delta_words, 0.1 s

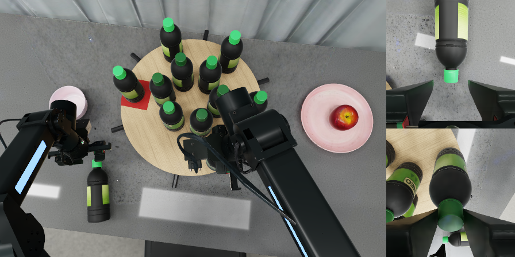R 58 607 50, -23 97 -6, 8 -4 -100, 28. L -316 772 43, 4 96 -27, -99 1 -12, 57. Camera 853, -1 98 18, 100 1 0

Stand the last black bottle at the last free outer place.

R left 4 away 6 tipaway 1 tipleft 1 close 28 L right 0 tipaway 0 open 1
